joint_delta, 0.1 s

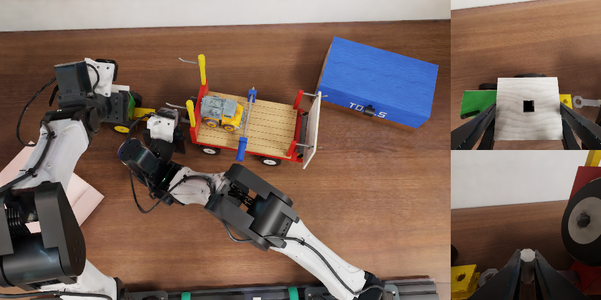R joints 57 150 98 26 70 23, 447 133 63, 95 -27 -15, -27 -96 1, 14. L joints 6 102 67 -15 9 11, 462 272 120, 63 -9 -77, -14 -99 0, 61. Camera 23 28 898, 36 -2 -93, -4 -100 0

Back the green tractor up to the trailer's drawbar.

R499481473503471505494 L483497496503493493495
